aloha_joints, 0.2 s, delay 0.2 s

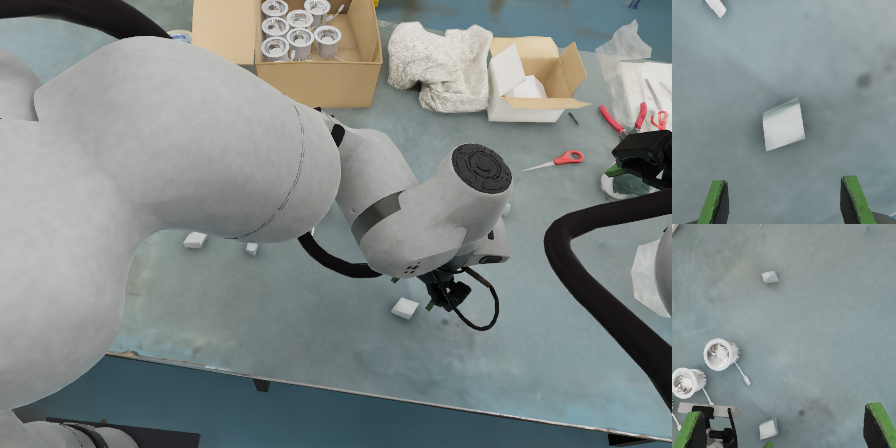R joints -3 -64 -6 -161 -4 126 35, 344 -362 392, 47 -2 -88, -56 -78 -28, 86. L joints -34 18 -21 -125 10 141 -23, 319 -154 104, 0 0 -100, -59 -81 0, 62. Camera 4 0 848, 49 -1 -87, 9 -99 7
[-0.597, 0.307, -0.362, -2.179, 0.167, 2.459, -0.406, 0.72, -0.060, -1.113, -0.113, -2.809, -0.069, 2.195, 0.605, 1.00]

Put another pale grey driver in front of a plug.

[-0.603, 0.324, -0.358, -2.165, 0.182, 2.457, -0.426, 0.73, -0.060, -1.113, -0.113, -2.809, -0.069, 2.195, 0.605, 1.00]
